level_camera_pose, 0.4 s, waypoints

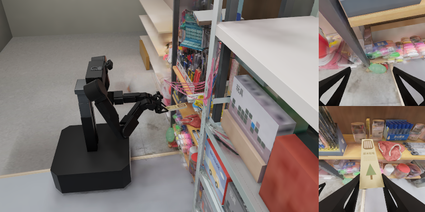R 55 1270 1816, 89 42 18, 20 -1 -98, 48. L 16 1403 2088, 83 54 16, 12 12 -99, 99. Base. Camera 1341, 0 56 83, 100 0 0
R514817704589542518520499402048 L504851772583554516512512401099 B500500500

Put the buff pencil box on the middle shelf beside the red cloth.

R527822711591540513516497401005
